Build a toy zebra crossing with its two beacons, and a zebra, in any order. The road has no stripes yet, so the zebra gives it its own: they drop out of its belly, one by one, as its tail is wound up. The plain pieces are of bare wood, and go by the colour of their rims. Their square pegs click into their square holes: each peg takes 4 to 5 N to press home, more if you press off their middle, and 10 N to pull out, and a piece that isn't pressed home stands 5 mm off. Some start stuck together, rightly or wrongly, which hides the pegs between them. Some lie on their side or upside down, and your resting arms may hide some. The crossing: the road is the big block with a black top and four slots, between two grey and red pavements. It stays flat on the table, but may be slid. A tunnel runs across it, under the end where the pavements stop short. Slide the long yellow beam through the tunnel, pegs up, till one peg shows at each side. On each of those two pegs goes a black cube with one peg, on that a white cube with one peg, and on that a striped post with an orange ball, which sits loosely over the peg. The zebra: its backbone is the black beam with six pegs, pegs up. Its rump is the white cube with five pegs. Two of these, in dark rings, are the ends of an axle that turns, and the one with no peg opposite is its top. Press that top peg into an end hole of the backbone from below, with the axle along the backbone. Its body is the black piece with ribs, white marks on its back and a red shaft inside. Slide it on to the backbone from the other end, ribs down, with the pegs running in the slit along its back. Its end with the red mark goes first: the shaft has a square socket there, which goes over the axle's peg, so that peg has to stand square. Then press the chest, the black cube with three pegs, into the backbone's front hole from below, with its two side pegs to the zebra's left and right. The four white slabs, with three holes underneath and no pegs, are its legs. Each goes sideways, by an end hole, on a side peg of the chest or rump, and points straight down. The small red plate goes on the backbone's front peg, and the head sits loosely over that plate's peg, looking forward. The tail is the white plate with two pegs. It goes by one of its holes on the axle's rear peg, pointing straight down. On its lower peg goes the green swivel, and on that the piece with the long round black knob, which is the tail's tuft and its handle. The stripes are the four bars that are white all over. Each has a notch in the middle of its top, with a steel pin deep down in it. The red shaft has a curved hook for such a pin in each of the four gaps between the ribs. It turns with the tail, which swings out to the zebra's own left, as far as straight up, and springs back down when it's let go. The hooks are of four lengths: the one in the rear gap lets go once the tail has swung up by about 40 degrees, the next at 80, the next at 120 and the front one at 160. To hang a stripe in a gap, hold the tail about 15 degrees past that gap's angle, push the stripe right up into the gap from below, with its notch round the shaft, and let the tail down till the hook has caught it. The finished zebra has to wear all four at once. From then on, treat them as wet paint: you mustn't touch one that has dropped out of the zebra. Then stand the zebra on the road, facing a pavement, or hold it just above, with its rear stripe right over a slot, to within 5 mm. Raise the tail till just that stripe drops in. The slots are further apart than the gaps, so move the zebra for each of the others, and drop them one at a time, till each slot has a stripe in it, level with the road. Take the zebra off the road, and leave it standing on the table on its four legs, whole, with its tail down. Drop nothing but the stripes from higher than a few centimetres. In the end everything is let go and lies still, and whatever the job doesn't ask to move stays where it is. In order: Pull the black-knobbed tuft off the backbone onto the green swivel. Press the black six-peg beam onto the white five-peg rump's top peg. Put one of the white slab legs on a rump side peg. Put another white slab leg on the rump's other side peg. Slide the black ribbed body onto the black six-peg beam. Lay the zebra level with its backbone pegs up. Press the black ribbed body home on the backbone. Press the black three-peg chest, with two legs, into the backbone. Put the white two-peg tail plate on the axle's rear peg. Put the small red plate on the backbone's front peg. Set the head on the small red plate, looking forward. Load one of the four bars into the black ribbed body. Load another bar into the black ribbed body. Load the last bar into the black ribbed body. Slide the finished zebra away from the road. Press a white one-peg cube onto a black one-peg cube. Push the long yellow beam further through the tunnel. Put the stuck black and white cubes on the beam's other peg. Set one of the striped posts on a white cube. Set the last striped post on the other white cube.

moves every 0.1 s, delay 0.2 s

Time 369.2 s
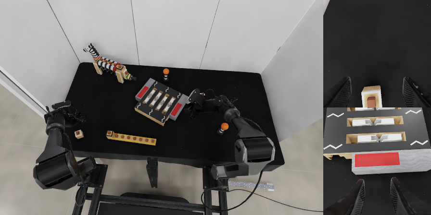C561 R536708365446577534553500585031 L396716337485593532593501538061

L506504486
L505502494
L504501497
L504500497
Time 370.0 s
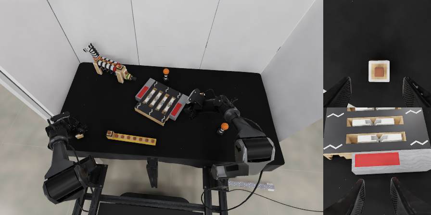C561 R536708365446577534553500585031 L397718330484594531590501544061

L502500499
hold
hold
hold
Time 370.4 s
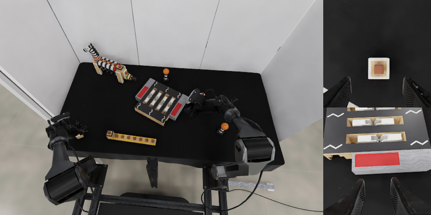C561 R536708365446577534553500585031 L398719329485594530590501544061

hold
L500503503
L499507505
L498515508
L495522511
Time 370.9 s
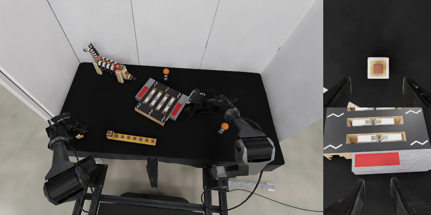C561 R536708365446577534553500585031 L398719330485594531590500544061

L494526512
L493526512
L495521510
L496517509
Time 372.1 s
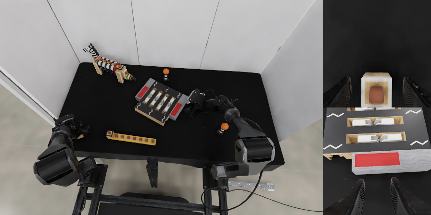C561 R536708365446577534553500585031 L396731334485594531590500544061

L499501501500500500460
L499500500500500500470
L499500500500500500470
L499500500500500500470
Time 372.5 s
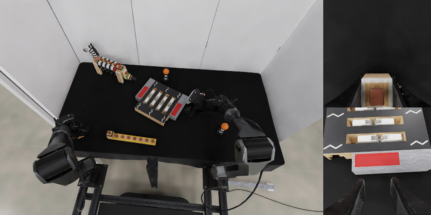C561 R536708365446577534553500585031 L396731334485594531590500543031

hold
hold
hold
hold
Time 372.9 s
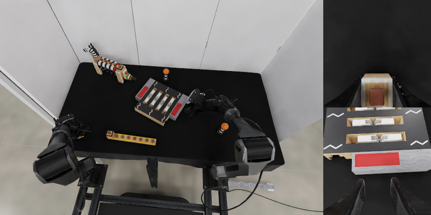C561 R536708365446577534553500585031 L396731334485594531590500544031

L500495500
L500490500
L509480503500503500490
L517471506500507500490
L539465510499515500490
L556465512499522499490
L569465506499526500490
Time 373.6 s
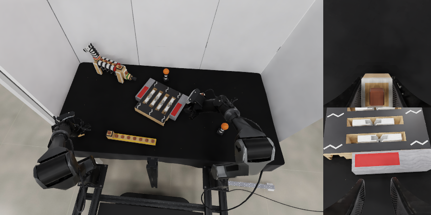C561 R536708365446577534553500585032 L402725337489594532593499537031

L574466499500527500490
L570472490501526501490
L564479484502524501490
L545491485503517501490
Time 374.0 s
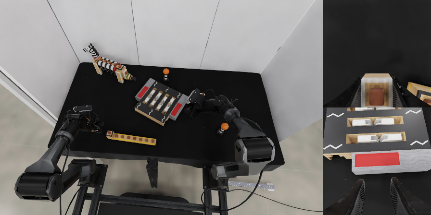C561 R536708365446577534553500585032 L426715338500594533600498505031

L530499488503511501490
L513503494503505501490
L504504497502502501490
hold
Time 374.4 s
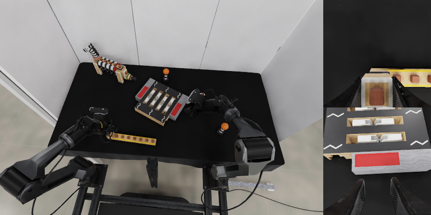C561 R536708365446577534553500585032 L439714334505594534599499488031

hold
hold
hold
L500499500
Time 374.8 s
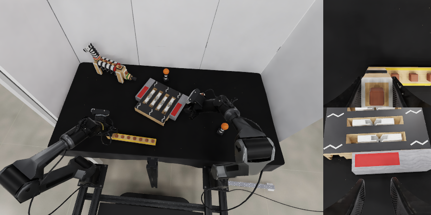C561 R536708365446577534553500585032 L439715334505594534599499488031

L500500500
L500501501
L500502501
L500503501
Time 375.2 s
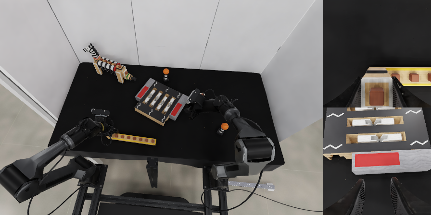C561 R536708365446577534553500585032 L439715334504594535599500488031

L499504500
L499504500
L499504500
L499504501
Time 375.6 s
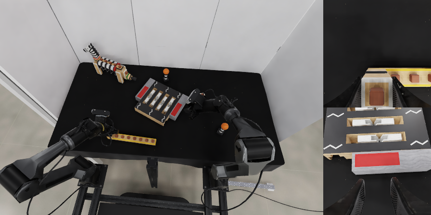C561 R536708365446577534553500585032 L439716334505593535599499487031

L499504500
L499504500
L499503500
L499502500
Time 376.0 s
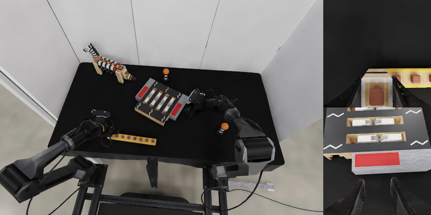C561 R536708365446577534553500585032 L439717334505593536599499487031

hold
hold
hold
L500502500
L500502500
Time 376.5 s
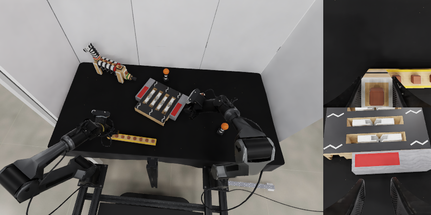C561 R536708365446577534553500585032 L439717334505593536599499487031

L500503500
L500504500
L500503500
L500502500
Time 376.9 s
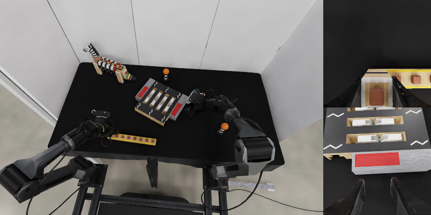C561 R536708365446577534553500585032 L439718334506593536599499488031

L500503499
L500502499
L500502499
L499502499
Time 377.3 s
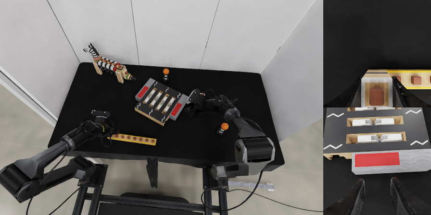C561 R536708365446577534553500585032 L439718334506593537599499488031

L499502499
L499502499
hold
L499503499
L499504498
L498506496498500502490
L496509494496500502490
L495511492496500503490
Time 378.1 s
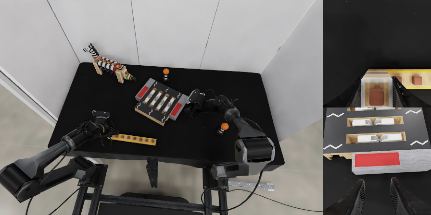C561 R536708365446577534553500585032 L439719334506593537599499488031

L494513490495500503490
L495514489496500502490
L494515489496500502490
L495513490496500500490
L495513490495500499490
L495512490493500501490
L495512490491500502490
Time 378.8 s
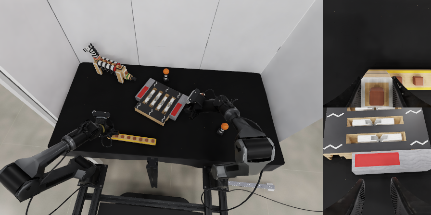C561 R536708365446577534553500585032 L438719334506593536599498488031

L495512490492500505490
L494514488492499507490
L495514487495499507490
L494514488496499506490
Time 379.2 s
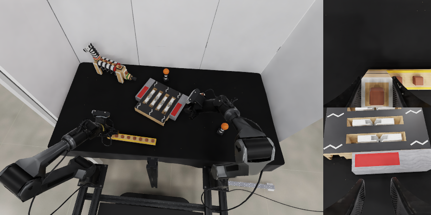C561 R536708365446577534553500585032 L439719334506594535599499487031

L494511490497499503490
L495507493498499500490
L498502498500500499490
L501496502502500497490
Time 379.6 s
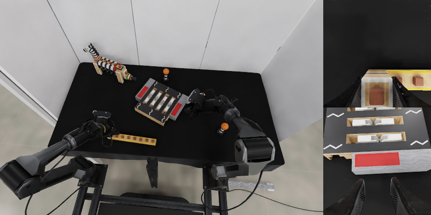C561 R536708365446577534553500585032 L439719334504593536599501488031

L502494503502501498490
L503491506504501497490
L503491506504501497490
L504491506503500497490
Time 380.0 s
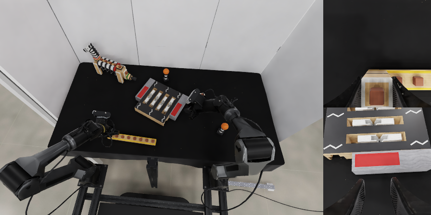C561 R536708365446577534553500585032 L439719334505593536599500488031

L504492504503500498490
L504492504502500498490
L503492504502500498490
L503493504502500498490
